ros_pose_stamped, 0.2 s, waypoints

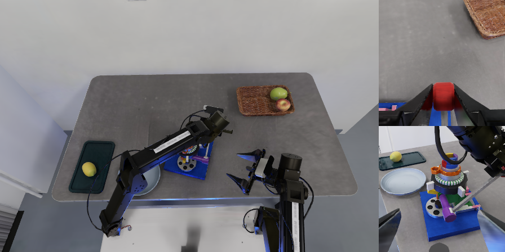R 174 -183 245, 47 82 -32, 87 -50 0, 83. L 378 -117 210, 70 -19 -69, -26 -96 0, 19. Camera -121 -34 986, 53 2 -85, -1 -100 -3
right_pose: {position: {x: 0.1735, y: -0.1828, z: 0.2453}, orientation: {x: -0.704, y: -0.407, z: -0.504, w: 0.291}}
right_gripper: {position: 0.0832}
left_pose: {position: {x: 0.3782, y: -0.1170, z: 0.2101}, orientation: {x: 0.910, y: -0.123, z: 0.393, w: 0.051}}
left_gripper: {position: 0.0194}

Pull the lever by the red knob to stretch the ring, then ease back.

right_pose: {position: {x: 0.1738, y: -0.1831, z: 0.2451}, orientation: {x: -0.705, y: -0.406, z: -0.504, w: 0.291}}
right_gripper: {position: 0.0840}
left_pose: {position: {x: 0.3461, y: -0.1072, z: 0.2337}, orientation: {x: 0.911, y: -0.124, z: 0.390, w: 0.052}}
left_gripper: {position: 0.0000}
